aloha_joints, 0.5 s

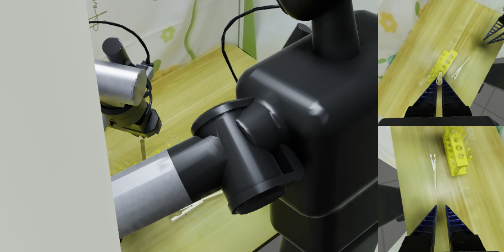R joints -12 -41 29 -142 -45 87 -110, 231 -76 117, 15 48 -87, 98 -21 5, 23. L joints -33 70 -20 -129 78 77 92, 340 163 220, 24 -40 -89, -86 -51 0, 12. Camera -439 667 1198, 54 -44 -72, -63 -77 0
[-0.584, 1.221, -0.351, -2.259, 1.365, 1.351, 1.608, 0.12, -0.208, -0.722, 0.508, -2.473, -0.794, 1.527, -1.917, 0.23]

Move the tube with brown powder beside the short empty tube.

[-0.653, 1.165, -0.401, -2.276, 1.324, 1.390, 1.536, 0.00, -0.208, -0.722, 0.508, -2.473, -0.794, 1.527, -1.917, 0.23]
